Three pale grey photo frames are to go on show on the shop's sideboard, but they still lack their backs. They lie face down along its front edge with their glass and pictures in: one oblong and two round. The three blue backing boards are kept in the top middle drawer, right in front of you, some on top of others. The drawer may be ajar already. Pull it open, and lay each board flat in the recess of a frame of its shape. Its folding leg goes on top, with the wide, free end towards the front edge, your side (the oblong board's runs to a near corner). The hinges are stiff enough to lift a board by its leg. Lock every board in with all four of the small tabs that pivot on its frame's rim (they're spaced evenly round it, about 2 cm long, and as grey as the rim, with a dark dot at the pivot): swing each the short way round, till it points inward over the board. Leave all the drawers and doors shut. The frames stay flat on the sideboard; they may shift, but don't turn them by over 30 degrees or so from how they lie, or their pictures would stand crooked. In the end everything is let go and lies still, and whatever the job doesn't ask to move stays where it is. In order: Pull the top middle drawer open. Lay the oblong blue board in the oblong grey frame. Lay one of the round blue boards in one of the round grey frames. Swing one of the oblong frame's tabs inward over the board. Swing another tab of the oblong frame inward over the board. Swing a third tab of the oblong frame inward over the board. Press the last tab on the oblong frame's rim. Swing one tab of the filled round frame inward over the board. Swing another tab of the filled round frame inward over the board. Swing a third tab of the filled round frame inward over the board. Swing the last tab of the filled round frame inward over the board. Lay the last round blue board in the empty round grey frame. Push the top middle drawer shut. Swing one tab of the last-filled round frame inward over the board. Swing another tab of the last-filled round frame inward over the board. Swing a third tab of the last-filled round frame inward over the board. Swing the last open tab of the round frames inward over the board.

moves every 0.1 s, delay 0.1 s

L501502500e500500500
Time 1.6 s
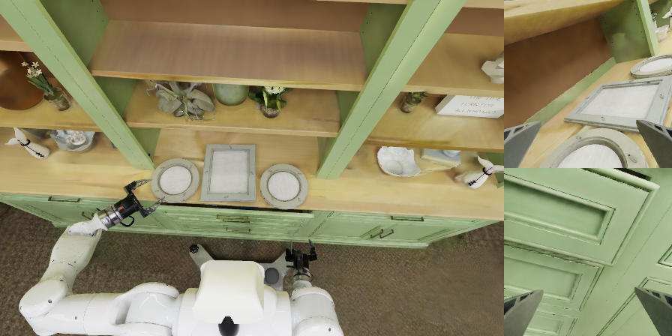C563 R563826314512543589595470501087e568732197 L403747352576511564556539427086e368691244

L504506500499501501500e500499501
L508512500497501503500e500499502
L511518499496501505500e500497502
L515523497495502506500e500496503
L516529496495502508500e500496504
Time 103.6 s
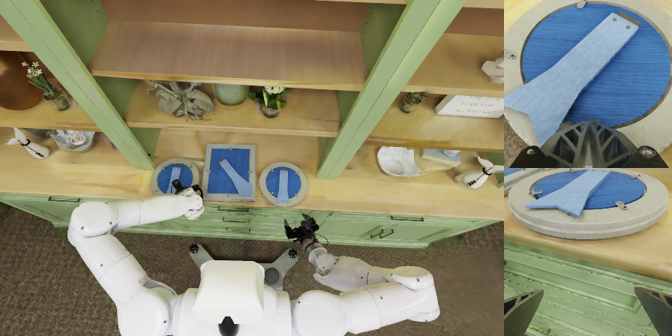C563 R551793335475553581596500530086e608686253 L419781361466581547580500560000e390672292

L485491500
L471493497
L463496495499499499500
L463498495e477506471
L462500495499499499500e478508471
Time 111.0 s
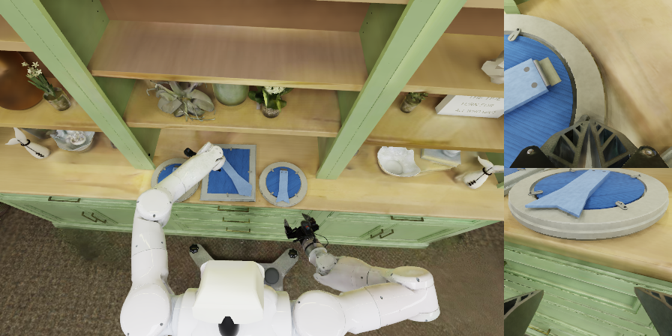C563 R551793335475553581596500530086e608686253 L426782397455584530555499583000e424691310

L489501499
L489501496
L491501494
L492501491
L494501489
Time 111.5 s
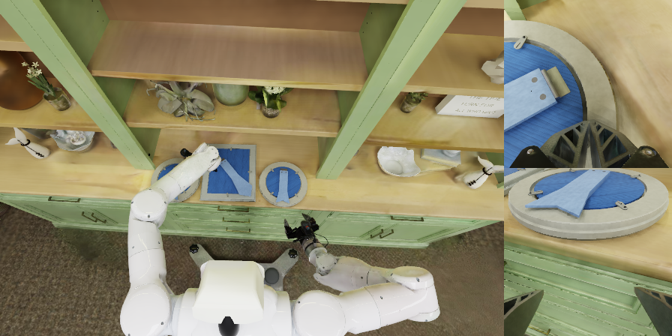C563 R551793335475553581596500530086e608686253 L422782396455584530555499584000e420690309

L497495493
L498489496
L506487487
L512489474
L514492472
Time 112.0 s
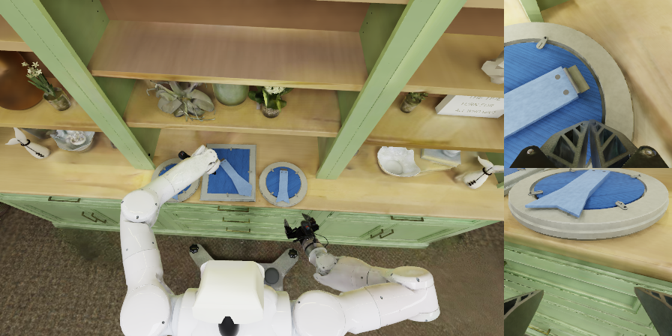C563 R551793335475553581596500530086e608686253 L424778388455584530554499584000e414686307

L512491473
L513489471
L512489473
L513483471
L515476467
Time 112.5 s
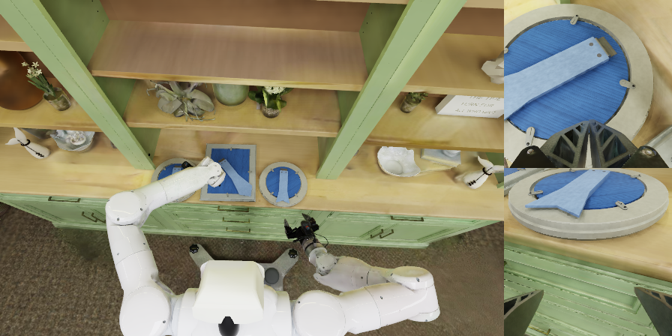C563 R551793335475553581596500530086e608686253 L429773373454584529554500584000e407680304

L516466469e493467494
L513461473e496461493
L505473488
L501490497
hold
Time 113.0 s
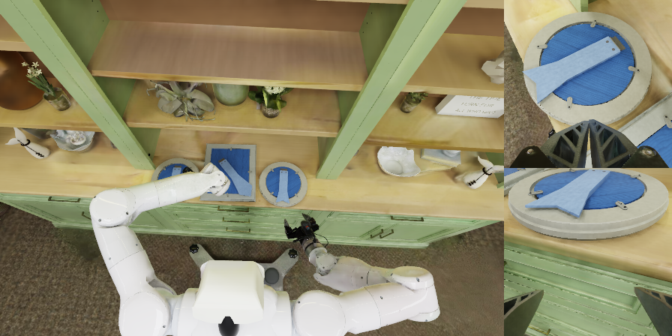C563 R551793335475553581596500530086e608686253 L434761362455584530555499584000e404670302

hold
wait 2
L499491493500500500540
L500483485500500500540
L500478483500500499540
L501477483500500499540e495475490
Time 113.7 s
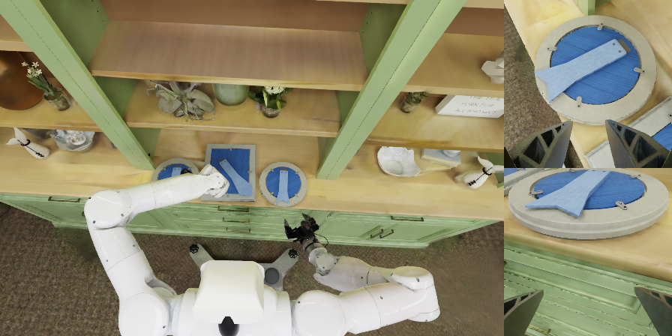C563 R551793335475553581596500530086e608686253 L434756357455584530555500584042e402667300

L499485490501500500540e499482494
L499494499501501501529
L499500501500500501513
hold
hold
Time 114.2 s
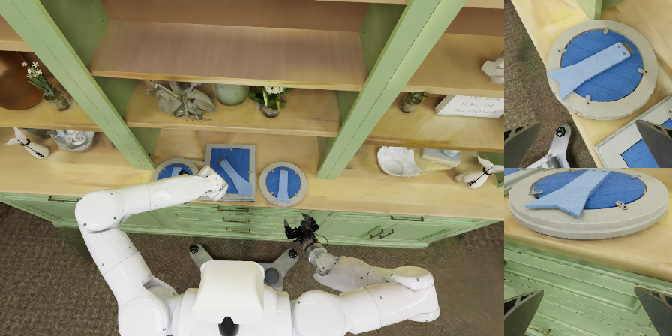C563 R551793335475553581596500530086e608686253 L434752354455584530554500584085e401662298

hold
hold
hold
hold
hold
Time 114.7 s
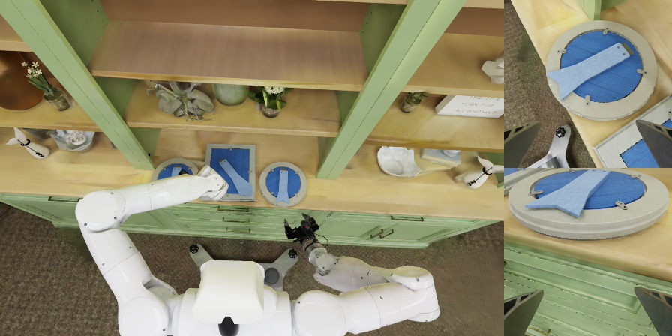C563 R551793335475553581596500530086e608686253 L434752355455584530554500584085e401661298

hold
hold
hold
hold
hold
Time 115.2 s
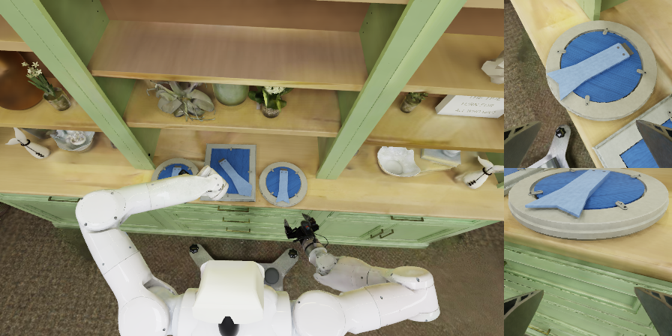C563 R551793335475553581596500530086e608686253 L434752355454584530554500584085e401661299

hold
hold
hold
hold
hold
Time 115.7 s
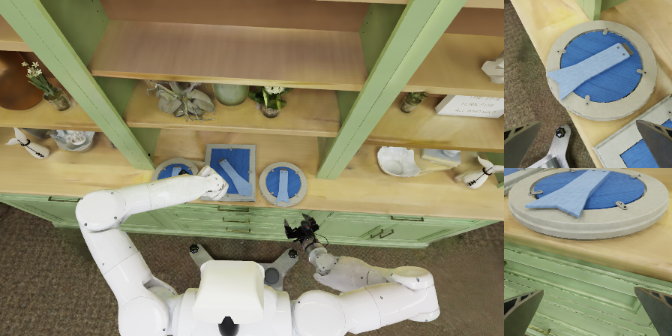C563 R551793335475553581596500530086e608686253 L434752355454584530554500584085e401661299

done
